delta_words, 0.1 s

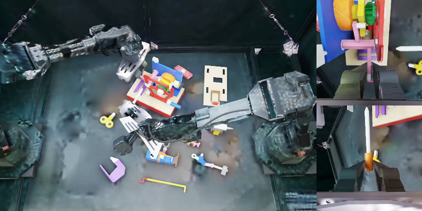R -89 837 395, -49 68 55, 61 72 -34, 15. L -62 851 551, 8 100 -2, -46 2 -89, 6. Camera 961, 1 89 45, 100 -1 0

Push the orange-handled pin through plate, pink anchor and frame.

R right 6 down 12 away 9 tipright 1 close 15 L right 0 close 3
